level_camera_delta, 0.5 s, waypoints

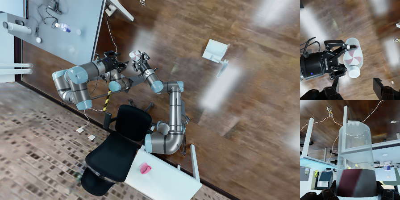R -336 879 74, -62 38 69, -74 0 -67, 68. L -359 720 44, 31 90 29, -67 0 74, 65. Camera 1954, -24 93 -27, 97 25 0

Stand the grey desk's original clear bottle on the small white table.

R401469346500477500460 L500499500500500500501
